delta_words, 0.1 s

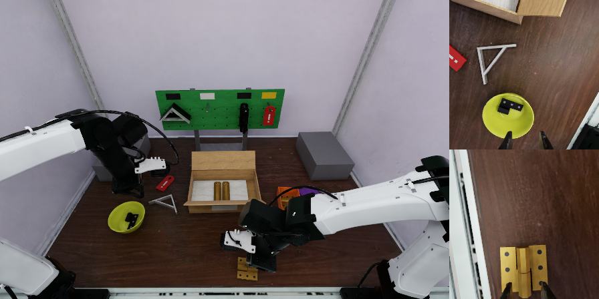R 69 607 258, -36 93 5, 15 1 99, 25. L -243 476 389, 16 98 8, 33 2 -94, 24. Camera 664, 0 63 77, 100 0 0

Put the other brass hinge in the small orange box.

R right 3 down 18 near 3 ccw 2 close 1 L tipaway 0 open 1
